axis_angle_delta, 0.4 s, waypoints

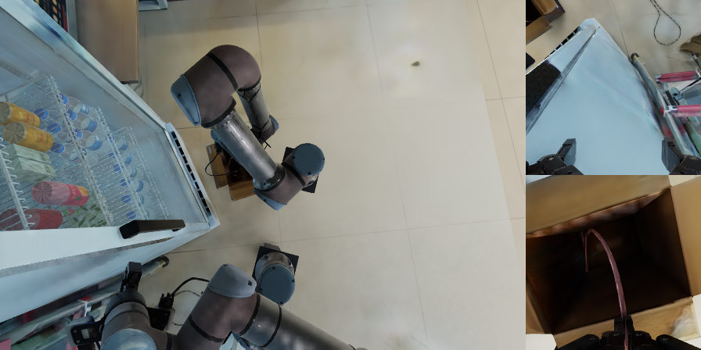R 268 -273 456, -25 -7 -97, 25 -97 0, 5. L 377 272 1076, 49 -1 -87, -2 100 -2, 88. Camera 97 23 1778, 4 -15 -99, -97 -26 0

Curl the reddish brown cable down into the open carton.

right position: 1.1 2.2 -3.1; rotation: -0.07 -0.02 -1.00 33.4; gripper: 0.0
